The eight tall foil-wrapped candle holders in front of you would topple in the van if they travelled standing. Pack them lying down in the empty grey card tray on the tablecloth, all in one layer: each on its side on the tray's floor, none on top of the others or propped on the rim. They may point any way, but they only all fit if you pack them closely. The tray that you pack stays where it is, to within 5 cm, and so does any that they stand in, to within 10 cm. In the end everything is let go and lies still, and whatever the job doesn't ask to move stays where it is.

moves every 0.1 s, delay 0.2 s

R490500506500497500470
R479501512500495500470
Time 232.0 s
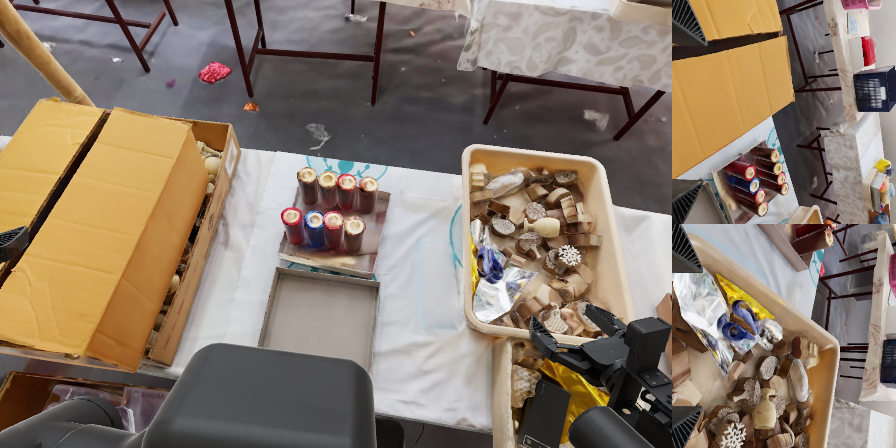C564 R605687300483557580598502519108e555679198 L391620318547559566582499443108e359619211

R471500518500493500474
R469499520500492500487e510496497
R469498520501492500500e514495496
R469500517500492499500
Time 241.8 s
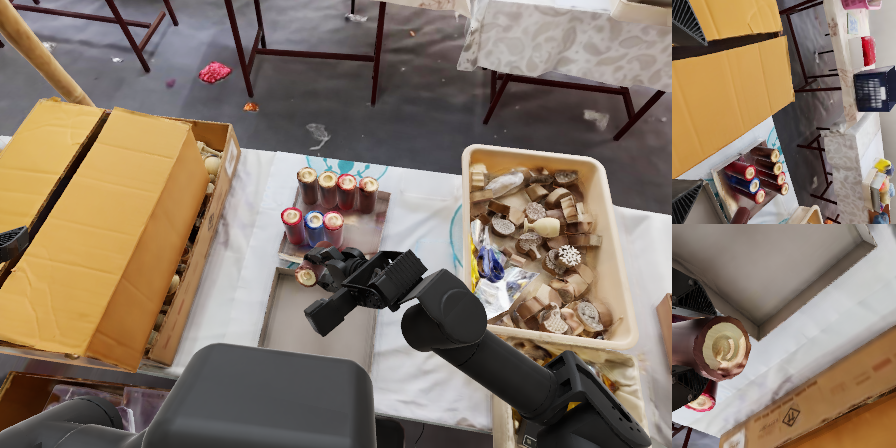C564 R486692320447576537450437559042e588658242 L391620318547559566582499443108e359619211

R496514493513489494490
R498513495513489494490
R498510497513489494490
R499509498513488494490
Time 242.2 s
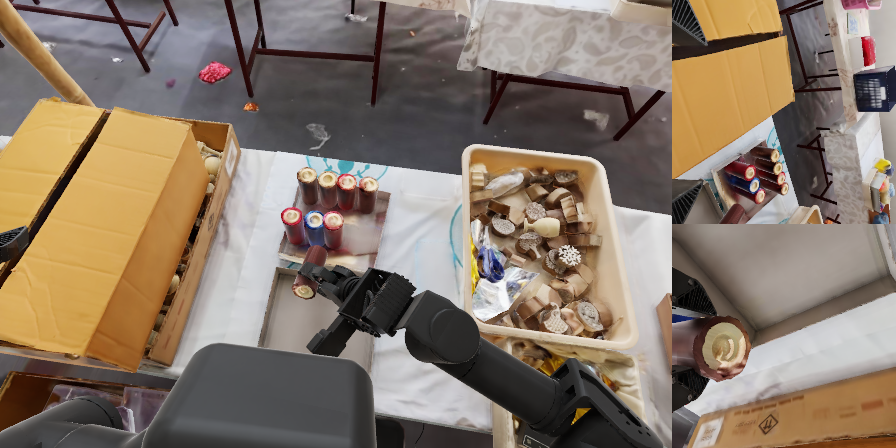C564 R484697317447573543436432536042e590656240 L391620318547559566582499443108e359619211

R499508498513487495490
R500507499513488495490
R500506500513488494490
R500505500512487494490
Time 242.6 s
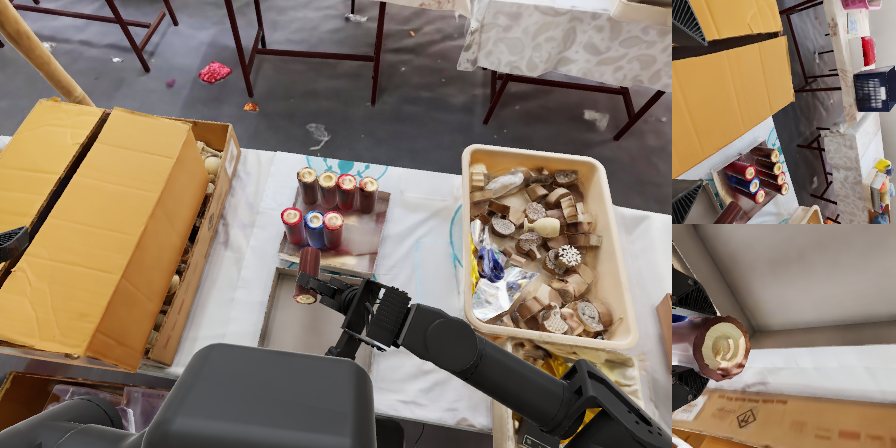C564 R483701316444568547427432510042e593654239 L391620318547559566582499443108e359619211

R500504500512486495490
R501504501512486495490e502496502
R501504501511486494490e501497503
R501502502511487495490
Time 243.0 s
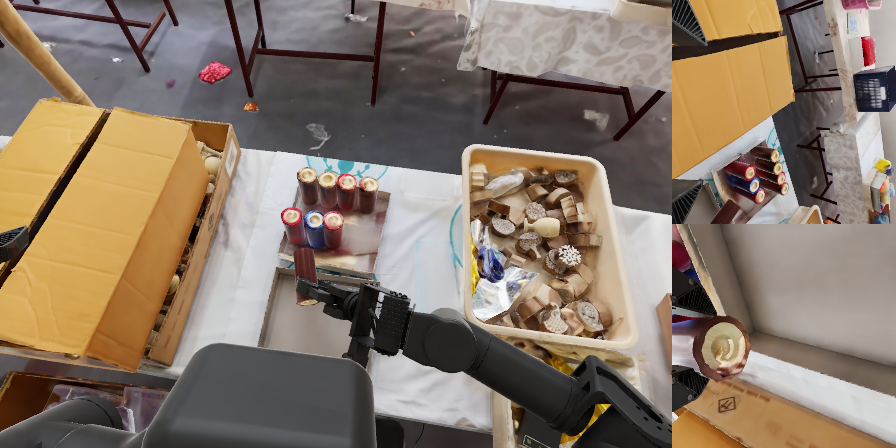C564 R483703315439564547423439482042e594651241 L391620318547559566582499443108e359619211

R500501503511486495490
R500503501510485494490
R500502502510485493490
R499501502510485494490
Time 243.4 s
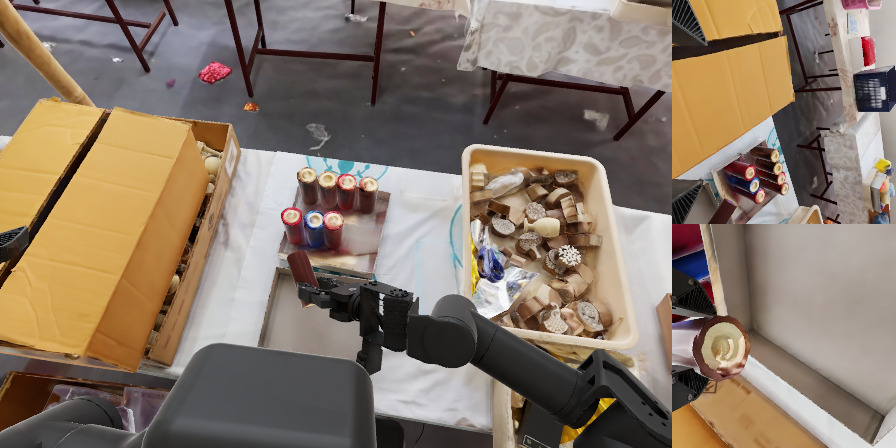C564 R483704315434562543425450457042e595649243 L391620318547559566582499443108e359619211

R499500502510485494490
R500501501510486493490
R499500501510485493490
R498501501510485493490
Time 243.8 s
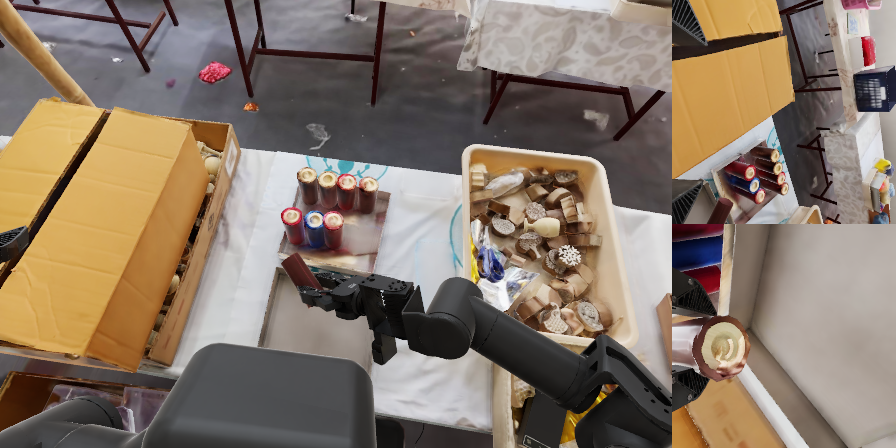C564 R483705315432563537433465435042e595646248 L391620318547559566582499443108e359619211

R499500502509485493490
R499501500508484493490
R499500502507484491490
R499501501505485490490
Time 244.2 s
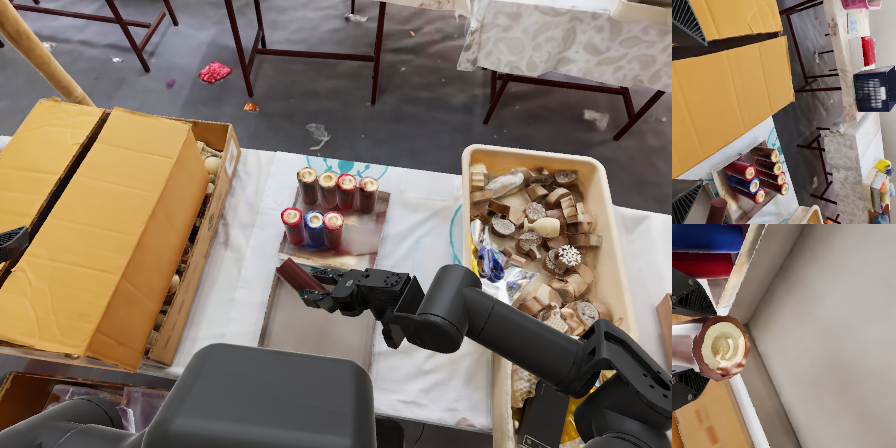C564 R483706315430566529448481417042e594643253 L391620318547559566582499443108e359619211

R498499503505484491490
R499500502504484490490
R499500502503485489490
R498500502503485489490
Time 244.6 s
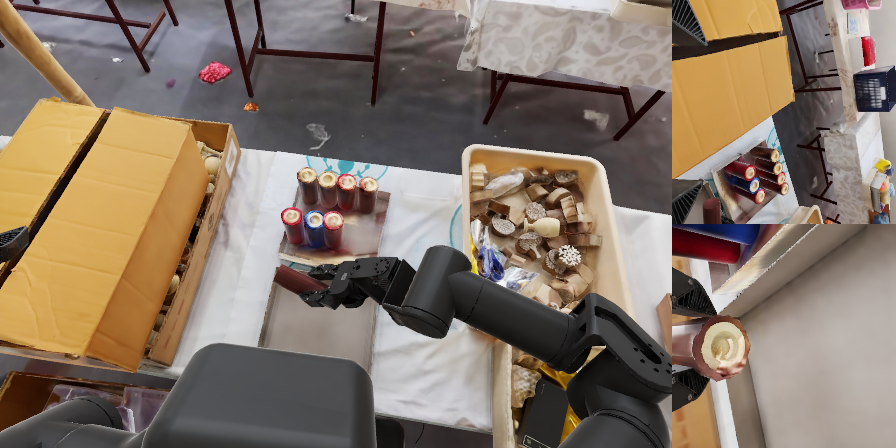C564 R483708314435574517466493406042e590638262 L391620318547559566582499443108e359619211

R499500502503487491490
R499500502502490492490
R500500502501495496490
R499498502
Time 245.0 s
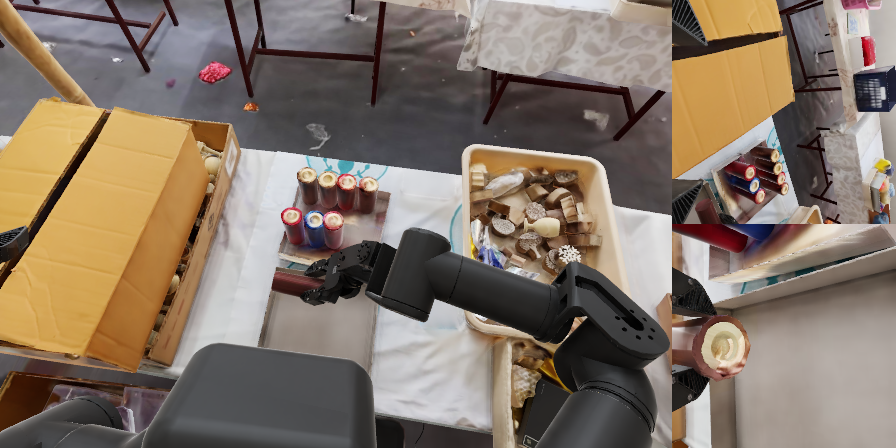C564 R483708314444582508484499401042e586633269 L391620318547559566582499443108e359619211

hold
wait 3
R499506499
R498512497
R499521496
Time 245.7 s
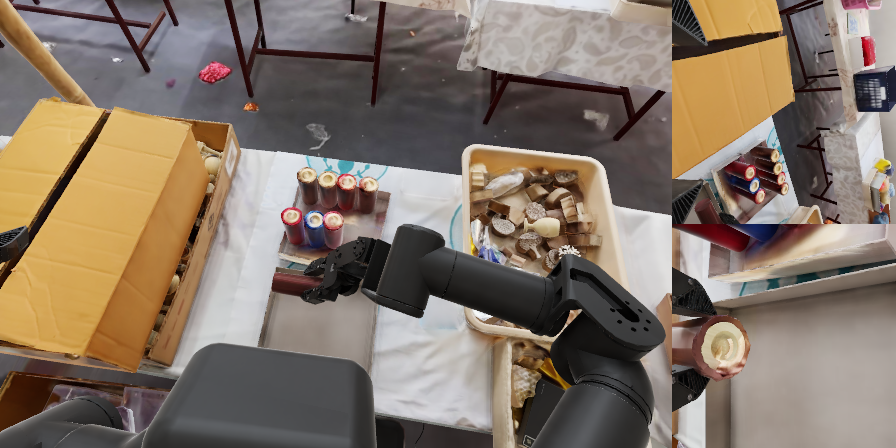C564 R483708315444583508485500401042e584632271 L391620318547559566582499443108e359619211

R499526497
R499529498
R497529497
R496522497
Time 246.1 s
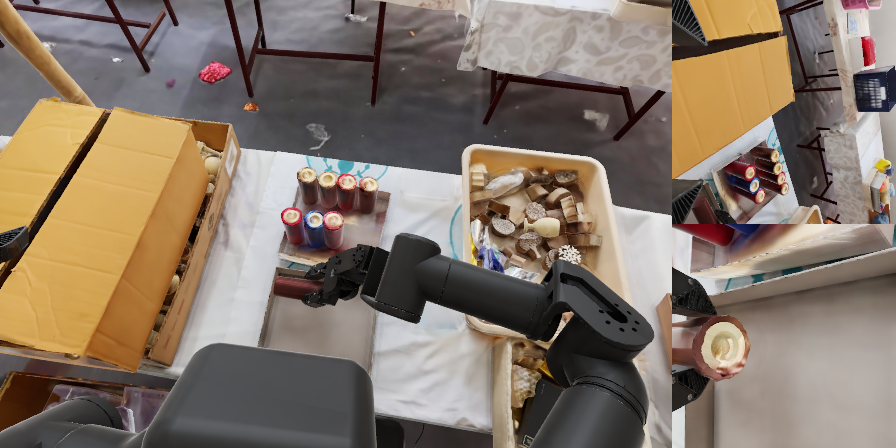C564 R483717315444583509485500401042e583635270 L391620318547559566582499443108e359619211

R495516498
R495510500
R496507499
R497504499500501499514
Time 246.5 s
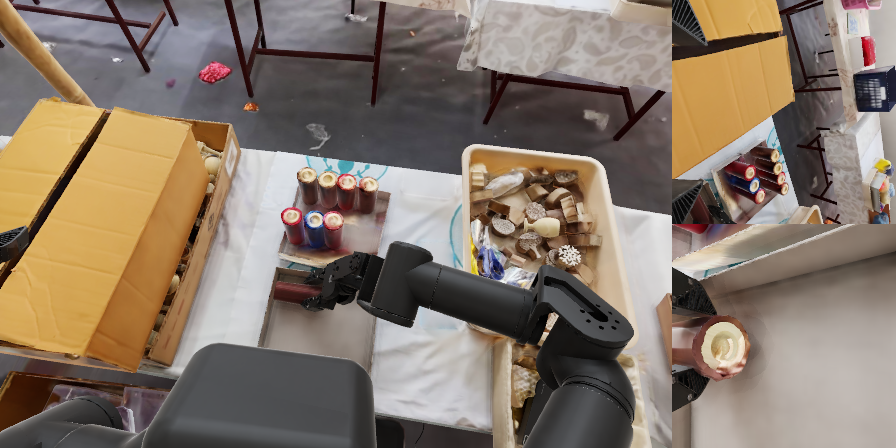C564 R481724314444583508485500401042e581639270 L391620318547559566582499443108e359619211

R498502499500500499508
R498500499500500500506
R499499500
R500489504
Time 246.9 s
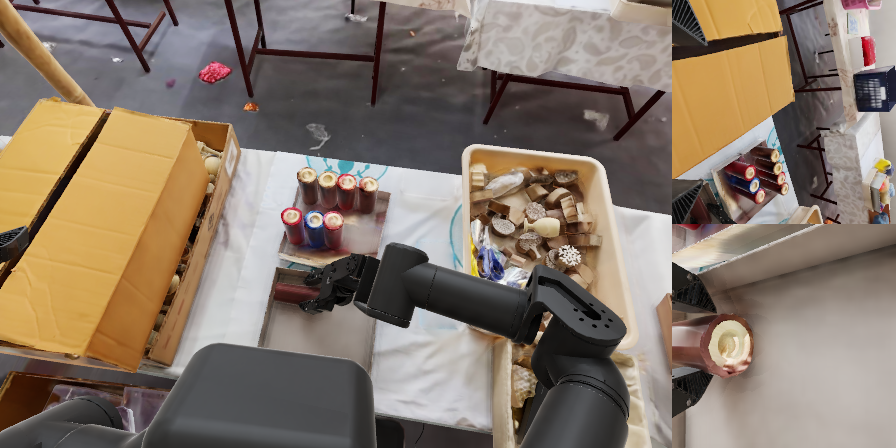C564 R481725314445583508485500401050e580639271 L391620318547559566582499443108e359619211

R500479508
R501466513
R502459512
R501458511499504501529
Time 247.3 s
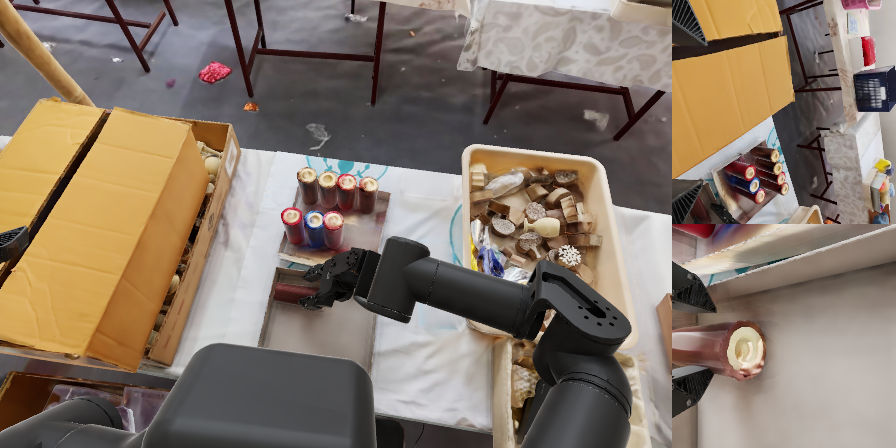C564 R481718316445583508485499401050e581636272 L391620318547559566582499443108e359619211

R502461508498508501529
R505460510497513500521
R507458513495517501508
R510461519495517502500
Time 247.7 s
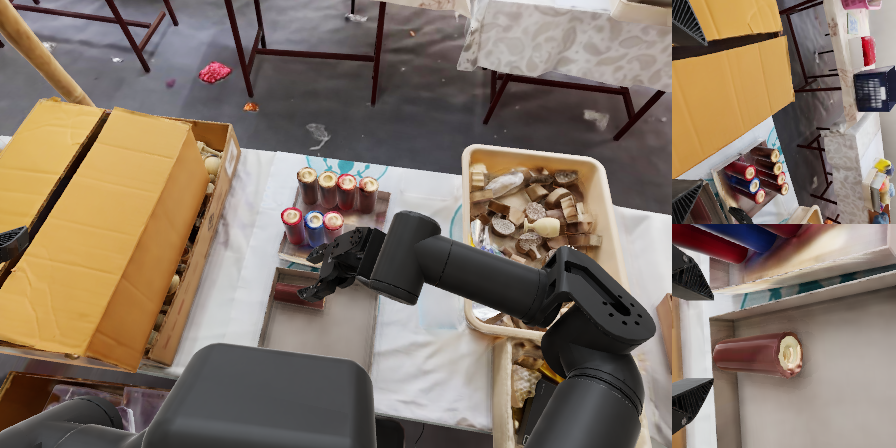C564 R483703319446584510473494404077e582631273 L391620318547559566582499443108e359619211

R514467523495518503500
R517474525494518504500
R519479526493517504500
R520487526492518504500
